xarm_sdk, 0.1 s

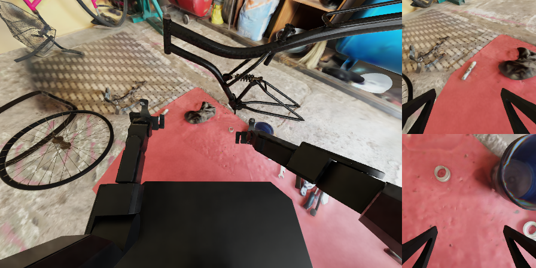R 567 -240 93, 39 -3 -92, -9 -100 0, 99. L 611 275 264, 85 10 -51, 2 -99 -16, 99. Base. Camera 219 26 770, 49 0 -87, 0 -100 0
right.set_servo_cartesian([567.3, -240.0, 93.1, -179.8, -23.1, -5.3])
right.set_gripper_position(845)
left.set_servo_cartesian([611.0, 275.1, 263.7, -163.1, -57.6, -13.1])
left.set_gripper_position(843)
base.move(0.0, 0.0, 0.0)

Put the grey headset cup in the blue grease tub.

right.set_servo_cartesian([567.3, -239.9, 93.2, -179.7, -23.2, -5.2])
left.set_servo_cartesian([610.9, 275.3, 263.8, -163.1, -57.6, -13.1])
base.move(10.0, -2.2, 0.7)
